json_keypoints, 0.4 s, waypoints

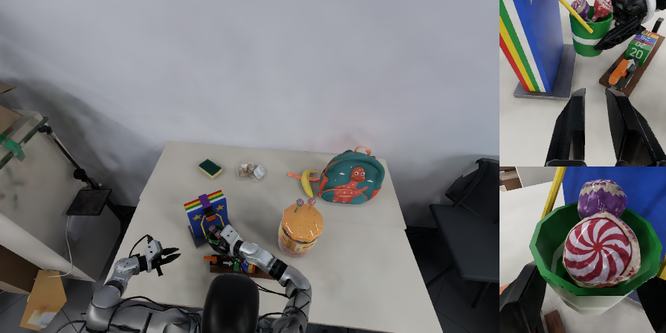R 337 103 94, 43 84 -34, 89 -46 -3, 62. L 250 228 127, 52 -78 -36, -83 -56 3, 15. Camera -78 -38 1030, 64 3 -77, 8 -100 3
{"right": {"points": [285.3, 2.5, 134.2, 300.2, 122.2, 95.1, 372.9, 84.4, 92.9]}, "left": {"points": [187.7, 321.5, 170.3, 235.7, 218.5, 128.0, 264.2, 238.1, 127.0]}}

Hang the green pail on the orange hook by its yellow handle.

{"right": {"points": [298.0, 8.7, 115.5, 331.0, 118.5, 74.4, 367.6, 99.4, 73.5]}, "left": {"points": [187.7, 321.4, 170.2, 235.6, 218.4, 128.0, 264.4, 238.0, 127.0]}}
